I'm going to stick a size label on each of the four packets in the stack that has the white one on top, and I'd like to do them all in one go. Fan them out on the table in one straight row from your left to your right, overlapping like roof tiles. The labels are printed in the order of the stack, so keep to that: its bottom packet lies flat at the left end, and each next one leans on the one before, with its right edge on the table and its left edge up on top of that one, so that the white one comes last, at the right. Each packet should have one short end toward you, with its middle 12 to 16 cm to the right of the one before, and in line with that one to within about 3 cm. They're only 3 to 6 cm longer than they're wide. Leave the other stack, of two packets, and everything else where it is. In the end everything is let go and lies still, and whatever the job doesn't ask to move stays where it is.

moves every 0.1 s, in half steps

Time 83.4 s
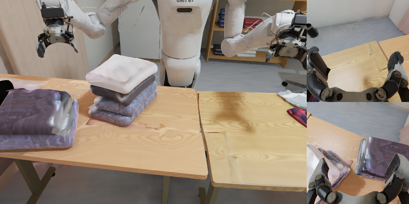C534 R420571428526557422405500468121e423574540 L615569409467531411406502535120e613594527

R499504506 L490504503500502498500
R500508512498498500500 L483510506500504498500
R500522526498494500500e500494540 L461518512497510496500
R499530536496492501500e501494552 L448526517497514494500
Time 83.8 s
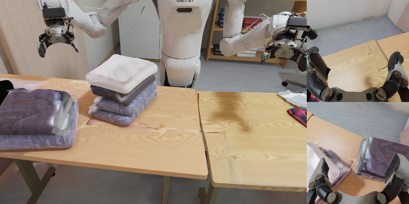C534 R420572431529554421406499465121e424575545 L610572410464531412408504539120e611594530

R494540545498490502500 L436532521497518494500
R497540547498490500500 L434534521497518494500
R496536543498492500500 L438532521499516496500e509496537
R498534543496492501500e517504546 L438532521499516496500e519492538
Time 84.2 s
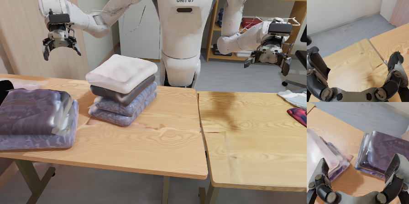C534 R419578439533553422409496458121e428577552 L598577414455530416413508549120e610594536

R498534545496492501500e517502548 L437536523499518492500
R497542549498490500500 L433538524497520492500
R498528531 L458522516497512496500e523492523
R496526531498496500500 L458524516499510496500e536488523
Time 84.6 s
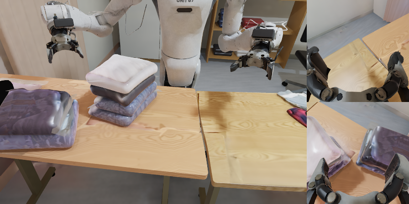C534 R419584447538551422412494453121e431578559 L587583417448530420419513557120e612593541

R497528539496492501500 L444532520499516492500
R495538547496492501500e516496540 L431536524499520494500
R494526531e505486534 L458526516499512496500
R497530533500496500500 L458526516499510496500e536488509
